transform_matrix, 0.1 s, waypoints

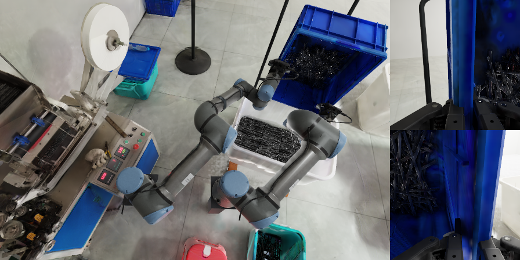R 576 -903 715, 83 -52 -20, -53 -85 -1, 13. L 721 -546 934, 88 -47 -3, -47 -88 0, 7. Camera -197 -46 1778, 46 0 -89, 3 -100 2
right matrix: 0.163 -0.527 0.834 0.576 -0.113 -0.850 -0.515 -0.903 0.980 -0.011 -0.198 0.715; gripper: 0.013
left matrix: 0.027 -0.474 0.880 0.721 -0.020 -0.881 -0.473 -0.546 0.999 -0.005 -0.034 0.934; gripper: 0.007

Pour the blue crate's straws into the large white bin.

right matrix: 0.096 -0.533 0.840 0.571 -0.084 -0.846 -0.527 -0.909 0.992 -0.020 -0.127 0.714; gripper: 0.000
left matrix: -0.032 -0.466 0.884 0.704 0.006 -0.885 -0.466 -0.544 0.999 -0.010 0.031 0.930; gripper: 0.000
